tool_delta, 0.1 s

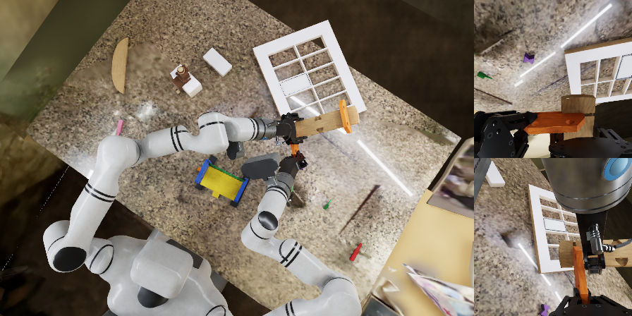R 180 957 118, 38 72 58, 82 -55 15, 10. L 193 949 194, 74 66 14, -17 -2 99, 50. Camera 1163, 1 99 11, 100 -1 0

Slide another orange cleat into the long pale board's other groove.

R501500500500501501513 L500500500500500500458
